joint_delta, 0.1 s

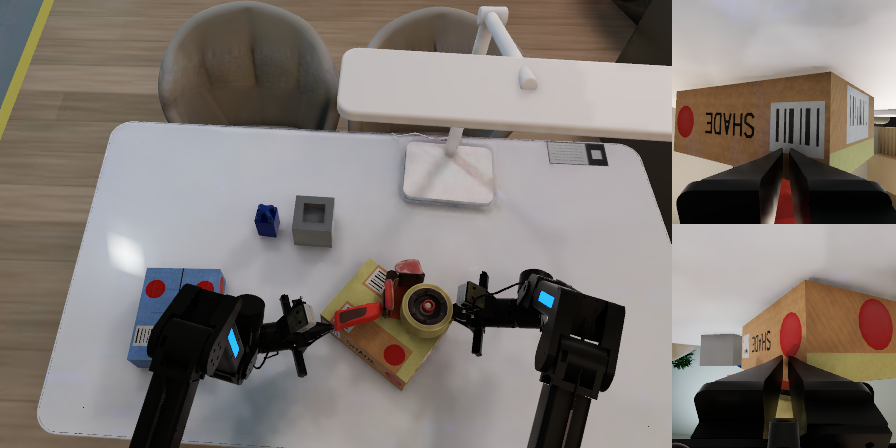R joints -17 160 102 -41 -59 -101, 444 -234 66, 17 85 -49, -98 20 1, 0. L joints -14 160 68 60 55 27, 401 7 63, 26 -90 -34, 96 29 -3, 0. Camera 67 -26 1104, 49 2 -87, 3 -100 -1

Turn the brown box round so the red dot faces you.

R491462403524510459501 L512511570433501513500
